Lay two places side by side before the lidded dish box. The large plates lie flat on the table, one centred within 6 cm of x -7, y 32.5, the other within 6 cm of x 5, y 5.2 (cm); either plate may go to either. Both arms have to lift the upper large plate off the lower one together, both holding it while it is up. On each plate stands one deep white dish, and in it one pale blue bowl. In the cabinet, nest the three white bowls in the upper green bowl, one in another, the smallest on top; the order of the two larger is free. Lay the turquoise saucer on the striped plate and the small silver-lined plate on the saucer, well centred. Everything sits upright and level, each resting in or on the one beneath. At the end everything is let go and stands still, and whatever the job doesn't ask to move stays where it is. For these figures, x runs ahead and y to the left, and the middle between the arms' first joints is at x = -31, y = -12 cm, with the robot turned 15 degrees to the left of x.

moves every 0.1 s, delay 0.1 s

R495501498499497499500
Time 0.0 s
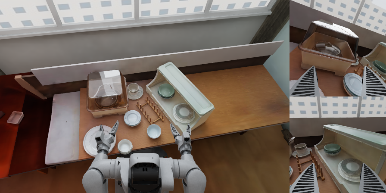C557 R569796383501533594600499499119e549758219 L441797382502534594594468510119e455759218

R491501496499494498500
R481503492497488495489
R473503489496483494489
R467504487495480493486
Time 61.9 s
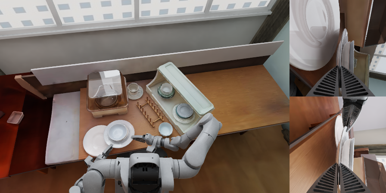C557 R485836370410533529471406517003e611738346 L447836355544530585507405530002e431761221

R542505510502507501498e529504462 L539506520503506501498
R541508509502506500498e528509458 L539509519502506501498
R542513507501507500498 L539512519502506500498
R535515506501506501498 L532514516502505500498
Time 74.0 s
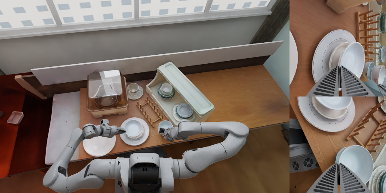C557 R545824376488592537524466591002e626723328 L467832381561574529567432532003e379753285

R501497502 L502498499e497493502
L503498499
L503497500
L503497500
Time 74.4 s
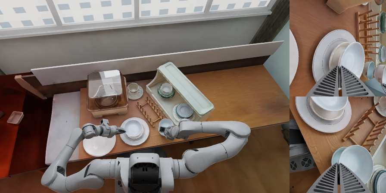C557 R546823377488592538523466591002e626721327 L467833381561574529567433532003e378751285

L503497500
L502498500
hold
hold
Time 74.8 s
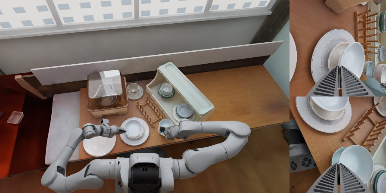C557 R546824376488592537523466591002e625720329 L468832381561573529566432531003e378752283

hold
R495497500500499500499 L494500497500498500497
R490493500500497500499 L489500495500496500497
R478483504501493500499 L476504486500490499497
R469477503500490501499e485471528 L465506479500486499497
R457480503500487501499e476468537 L457510469498483498497e514497431
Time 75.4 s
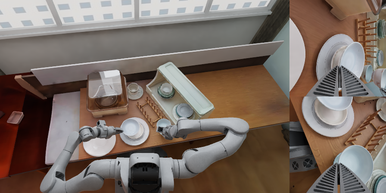C557 R538819375484592535516468593002e621715336 L458830379557572539562431538003e381752271

R450484504500486501499 L453510465498481498497e520493428
R444493501499485501499 L449511464498480499497
R443500498499485500499 L449510465498479498497
R443504497498486500499 L449508467499479498497
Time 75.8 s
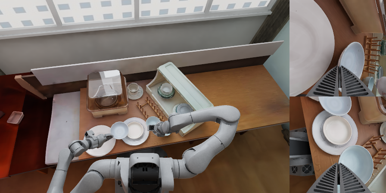C557 R517814376477592531498468595002e609707350 L437832368546571553548430553003e390750245

R443507496498486501499e457508534 L449507467499480498497
R448518497499487501499e462522529 L449507467499480498497
R455530495498488500499 L449507468499480499497
R467537494498491500499 L460515474499485499497
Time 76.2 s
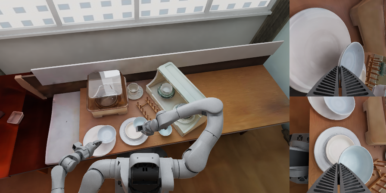C557 R496820376471592525482469593002e594710362 L417834357531570564530429564003e403747228

R473539495498493501499 L470522481500489499497
R487534494498496500499 L484524489499494500497
R493526496 L494521494499497500497
R497518498e498520501 L498516499
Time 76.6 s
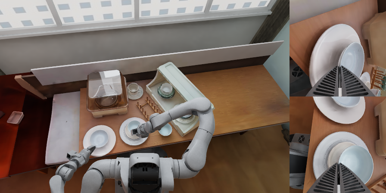C557 R489832375469593521476471593002e587718366 L409842352525571566523429567003e410748223

R498514500e500518500 L499514499
R500509500 L501509499
R500505501 L501506499
R501503502 L500504498
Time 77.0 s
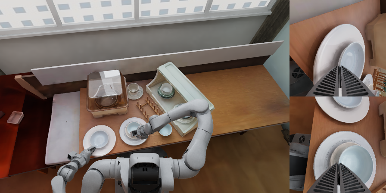C557 R489836374469593521476471593002e586723366 L409845352524570567522429567003e410750224

R501502502 L501503498
R501501502 L501503498
R501501502 L501503498
R501501502 L501503498
R501501502 L501503498
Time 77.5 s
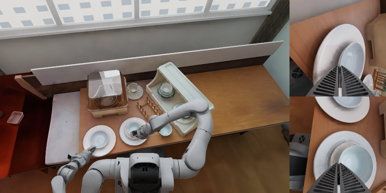C557 R489836374469593521476471593002e586723366 L409845352524570567522429566003e410750224

L500502498
L500502498
L500502498
L500502498
L500502498
L500502498
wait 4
R500500500500500500521 L500501499500500500517
R500500500500500500521 L500501499500500500517
R500500500500500500516 L499500500500500500514
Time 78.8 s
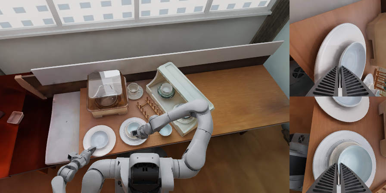C557 R489836375469593521476471592019e587723366 L409846351525571566523429567016e410750224

L500498502
L500498502
L500498502
L500498502
L500498501
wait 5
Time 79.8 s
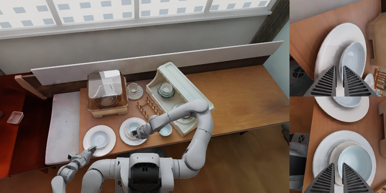C557 R489836375469593521476471592021e587722366 L409846352525571566523429567018e410749223

R504487496 L496491492
R508474493 L492482484
R507457496 L485475482
R507449499 L477472484
R519470507502504500506e520485490 L471470487
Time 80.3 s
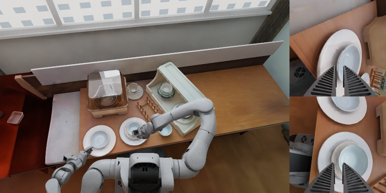C557 R492823372469593520476471593021e592717364 L402835347524570567522428566018e409742221

R532494516502508499506e526502486 L468470488
R543508516501511499506 L481484491
R548511515501513499500 L496498494
R550511511501514499500 L502502497
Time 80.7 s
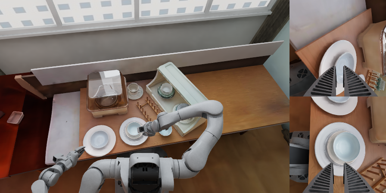C557 R508824378473593527488469594028e602716357 L394827344524570567523429567018e406734221

R551511508501514499500 L501502499
R551512501500514499500 L501501499
R551512499500514500500 L501501499
R547512494500514500500 L501501499
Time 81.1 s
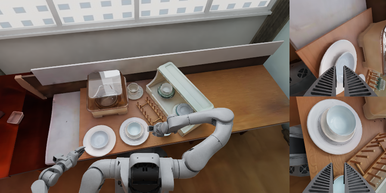C557 R528829380481593532506468595029e615721345 L394827344524570567523429567018e406734221

R543511491499514500500
R534510489499511500500
R527508491500509500500
R517505493500506500500
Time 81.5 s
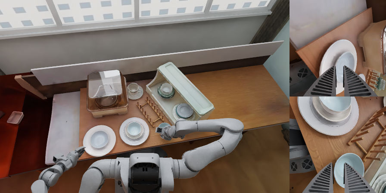C557 R543833377487593535521468593029e624725332 L394827344525570567523429567018e406734221

R510503496500504500500
R504501498e501496497
R501500498e500494500
R497496504
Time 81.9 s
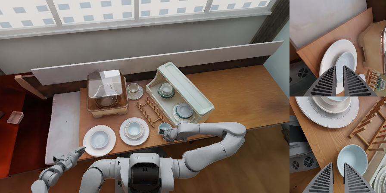C557 R546834375488593535524469592029e625726328 L394827344525570567523429567018e406734221

R497498503
R498499501
R498499500
hold
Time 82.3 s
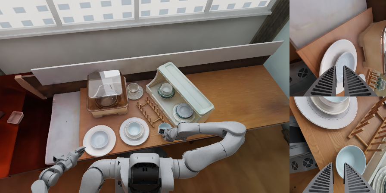C557 R546834376488593535524468592029e625726329 L394827344525570567523429567018e406734221

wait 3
R499508501
R498515502
R498518502
R498515501
R499513501
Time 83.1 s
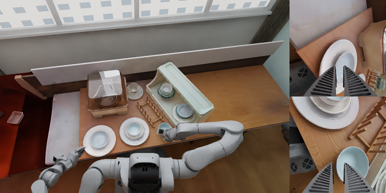C557 R544839377488593535524468592029e624727331 L394827344525570567523429567018e406734221

R500511501
R501509501e498498504
R500507501e498497504
R499503507
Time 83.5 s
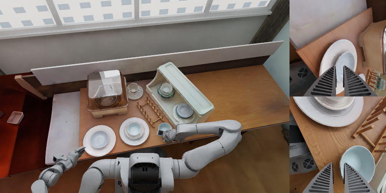C557 R544843376488593534524469592029e623728332 L394827344525570567523429567018e406734221

R500504505
R500505502
R500505500
R500504500
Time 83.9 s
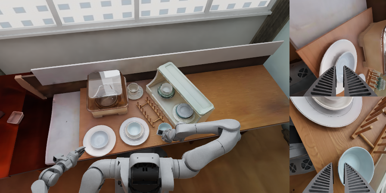C557 R544844377488593535524469592029e623728333 L394827344525570567523429567018e406734221

R501503501500499500471
R501502501500499500471
R501501500499500500490
hold
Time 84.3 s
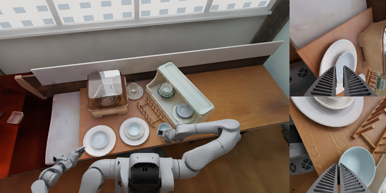C557 R544845377487593535524469592002e623728333 L394827344525570567523429567018e406734221

hold
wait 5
R500493501
R500486501
R500465503
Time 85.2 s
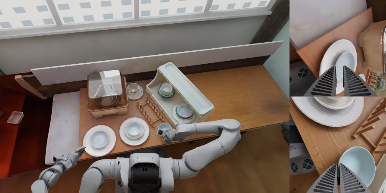C557 R544843377487593534524470592002e623726333 L394827344525570567523429567018e406734221

R501448503
R501462507
R502485508
R501498502
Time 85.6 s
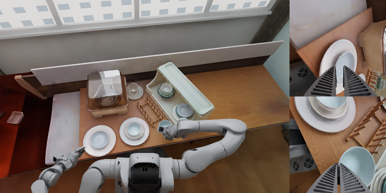C557 R544830377487593534524470592002e624722331 L394827344525570567523429567018e406734221

hold
R501499502
R501499502
R501499502
R500499502
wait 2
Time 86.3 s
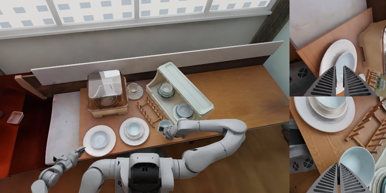C557 R544830377487593534524470592002e624721332 L394827344525570567523429567018e406734221

hold
R494498499501498500498
R488496499501496500498
R473491495500491500498
R461488494499486500498
R451485493499482500498
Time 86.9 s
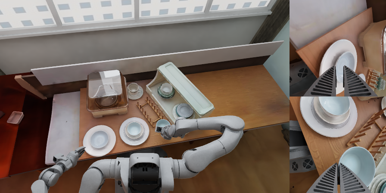C557 R537827377485593534515469594002e621718337 L394827344525570567523429567018e406734221

R446483492499481500498
R443482491500480501498
R443483491500480501498
R443485492500480500498
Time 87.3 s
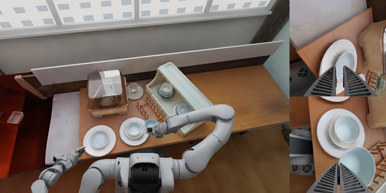C557 R513819374475593527487469594002e606710353 L394827344525570567523429567018e406734221

R443487492500479500498
R443491491499479500498
R444494491499480500498
R443499491500480500498e460505519
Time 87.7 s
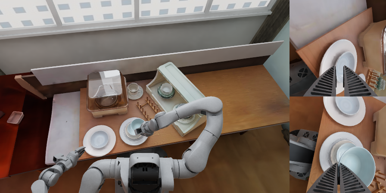C557 R491814372469593519461469587002e590705363 L394827344525570567523429567018e406734221

R443502490500480500498e460509517
R445510486498480500498
R443511486498480500498
R444515486498480500498
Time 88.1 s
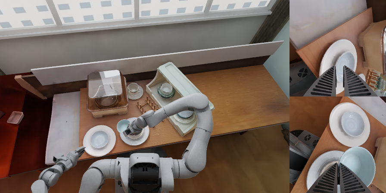C557 R468815369464593510439468572002e574707368 L394827344525570567523429567018e406734221

R445519487498479500498e456519508
R445522486498479500498e456526505
R445523485498480500498
R445524484498480500498
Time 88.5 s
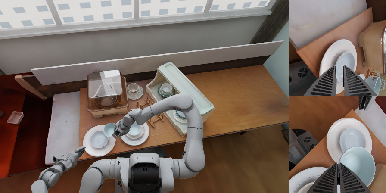C557 R446821367463593499421468552002e556713370 L394827344525570567523429567018e406734221

R445524485499480499498
R458528487499484499498
R470532487498489500498e472541491
R485530490498494500498e486538493
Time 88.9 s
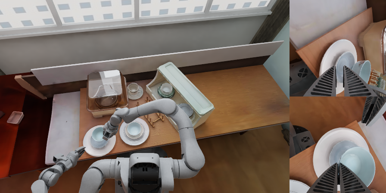C557 R429831365464593492411469534002e541723368 L394827344525570567523429567018e406734221

R493526489498497500498
R498519493
R500516495
R500511497
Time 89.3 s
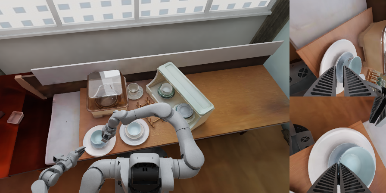C557 R427838363465593490410469532002e538732366 L394827344525570567523429567018e406734221

R500508497e503515498
R500505497e503513499
R501504496
R502503497
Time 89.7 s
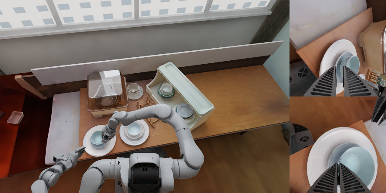C557 R427840363464593490410469532002e538735366 L394827344525570567523429567018e406734221

R501502498
R501502498
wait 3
R500500500500500500520
R500500500500500500520
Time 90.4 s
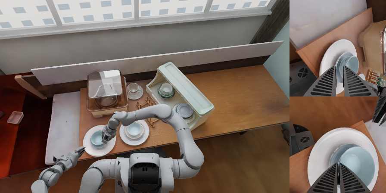C557 R427840362465593489410469532006e539736366 L394827344525570567523429567018e406734221

R500500500500500500516
hold
hold
hold
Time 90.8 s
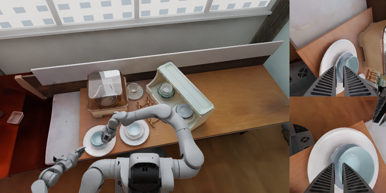C557 R427840362465593489410469532021e539735366 L394827344525570567523429567018e406734221

hold
R503489501
R505478501
R509468504
R514465506
R519462508e524482508
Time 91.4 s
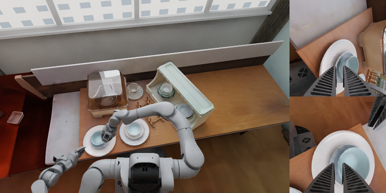C557 R430830362465593489410470532021e543730368 L394827344525570567523429567018e406734221

R522460508e527482507
R524461508
R524460508
R515474507
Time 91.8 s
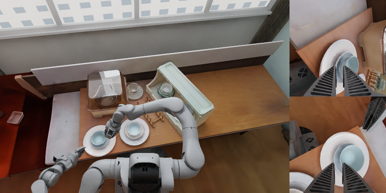C557 R439815364465593489410470532021e552723370 L394827344525570567523429567018e406734221

R506490505
R501498501
hold
hold
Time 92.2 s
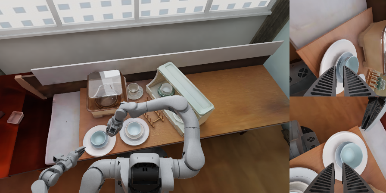C557 R440813365465593489410469532021e555720371 L394827344525570567523429567018e406734221

hold
hold
hold
hold
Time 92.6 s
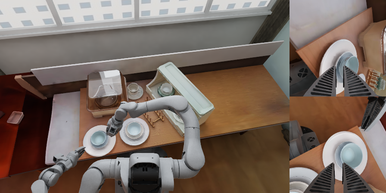C557 R440813365465593489410469532021e555720371 L394827344525570567523429567018e406734221

hold
hold
hold
hold
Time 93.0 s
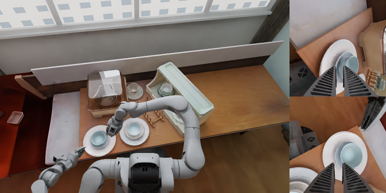C557 R440813365465593489410469532021e555720371 L394827344525570567523429567018e406734221

hold
hold
hold
hold
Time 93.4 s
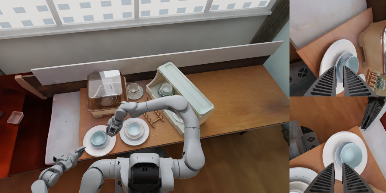C557 R440813365465593489410469532021e555720371 L394827344525570567523429567018e406734221

done
